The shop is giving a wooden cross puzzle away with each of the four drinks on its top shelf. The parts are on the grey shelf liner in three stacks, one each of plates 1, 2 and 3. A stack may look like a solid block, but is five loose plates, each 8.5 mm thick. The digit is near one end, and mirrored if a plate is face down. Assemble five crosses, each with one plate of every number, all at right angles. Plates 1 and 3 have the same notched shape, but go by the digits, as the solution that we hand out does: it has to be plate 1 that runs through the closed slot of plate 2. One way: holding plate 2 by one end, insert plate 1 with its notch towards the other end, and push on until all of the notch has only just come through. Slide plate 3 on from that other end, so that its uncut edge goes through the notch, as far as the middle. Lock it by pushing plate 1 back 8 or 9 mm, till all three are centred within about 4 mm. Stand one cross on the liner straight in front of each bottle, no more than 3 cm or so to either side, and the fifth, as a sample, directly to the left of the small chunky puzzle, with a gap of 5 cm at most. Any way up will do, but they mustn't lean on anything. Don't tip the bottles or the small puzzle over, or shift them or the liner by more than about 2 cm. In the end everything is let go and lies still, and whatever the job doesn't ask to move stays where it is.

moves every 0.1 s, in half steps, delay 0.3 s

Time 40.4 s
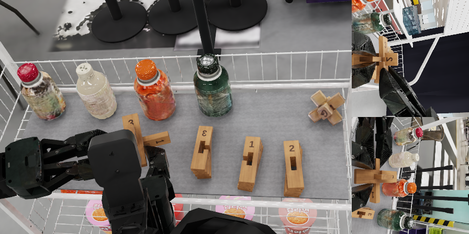C552 R459643343481547586598504519024e537616235 L453646348598508519518514403007e355608267

R500504498
R502504498
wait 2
R500508500
R498514500
R498512500498500498490
R498512500
R498512500
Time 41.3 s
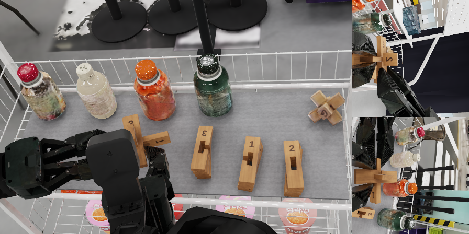C552 R459644344482548586598503519024e537616236 L453646347598508519517514403008e355608267

R498514500
R498512500502500502490
R498510500
R504506497
